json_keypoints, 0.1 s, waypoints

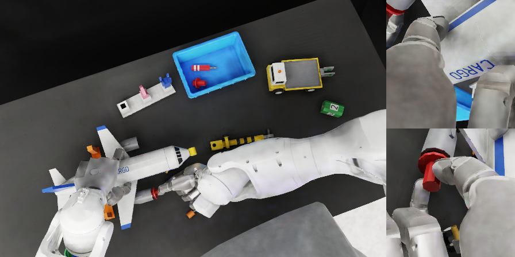R 316 127 48, -7 96 -28, -2 28 96, 13, tips -38 -88 192, -36 -106 191, -19 -80 96, 0 -82 92, 20 -87 81. L 387 198 92, -1 -14 -99, 100 -5 0, 53, tips -48 71 199, -48 136 200, -17 78 100, 1 80 93, 21 83 84. Camera 256 60 998, 19 -7 -98, -35 -94 0
{"right": {"points": [324.2, 11.5, 81.6, 316.5, 121.9, 32.3, 315.7, 131.1, 64.0], "thumb": [-38.0, -88.1, 191.9], "index": [-35.6, -106.4, 191.4], "middle": [-19.2, -79.8, 96.3], "ring": [0.2, -82.1, 92.4], "little": [20.0, -87.5, 80.9]}, "left": {"points": [387.9, 214.6, 211.1, 423.2, 196.0, 92.2, 350.2, 199.9, 92.3], "thumb": [-48.0, 71.1, 199.0], "index": [-48.4, 136.4, 199.8], "middle": [-16.7, 78.4, 100.2], "ring": [1.1, 79.7, 92.8], "little": [20.8, 82.5, 84.4]}}

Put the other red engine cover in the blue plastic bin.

{"right": {"points": [324.1, 4.4, 81.6, 316.2, 116.4, 38.1, 315.7, 122.1, 57.3]}, "left": {"points": [388.6, 215.0, 211.5, 402.1, 198.3, 92.5, 372.3, 199.9, 92.6], "thumb": [-48.0, 71.0, 199.0], "index": [-48.4, 136.2, 199.8]}}
